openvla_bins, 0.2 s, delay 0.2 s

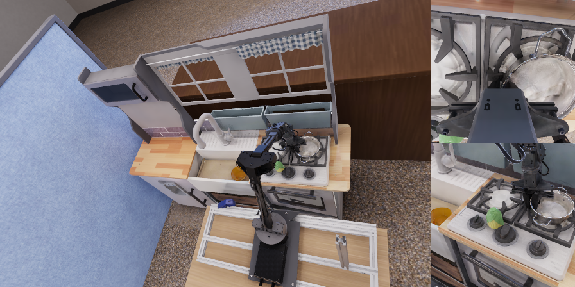R 324 22 1049, 53 51 68, 83 -15 -53, 8. Camera 966, -41 -52 -75

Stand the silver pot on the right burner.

128 128 128 128 128 128 114
